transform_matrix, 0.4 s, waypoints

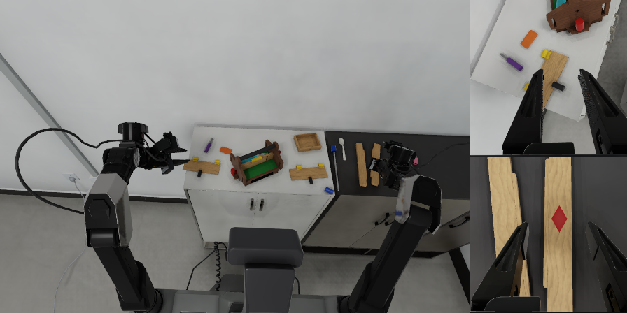R 505 -507 47, 73 -22 -64, -29 -96 0, 53. L 399 230 211, 44 -70 -56, -90 -34 -28, 32. Camera -84 50 927, 56 2 -83, 3 -100 0
right matrix: 0.615 -0.293 0.732 0.505 -0.188 -0.956 -0.225 -0.507 0.766 0.001 -0.643 0.047; gripper: 0.053
left matrix: -0.001 -0.898 0.439 0.399 -0.626 -0.342 -0.701 0.230 0.780 -0.276 -0.562 0.211; gripper: 0.032

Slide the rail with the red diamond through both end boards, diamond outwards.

right matrix: 0.613 -0.300 0.731 0.525 -0.194 -0.954 -0.229 -0.515 0.766 -0.001 -0.643 0.011
left matrix: -0.054 -0.893 0.447 0.397 -0.639 -0.313 -0.703 0.234 0.768 -0.323 -0.553 0.214; gripper: 0.033
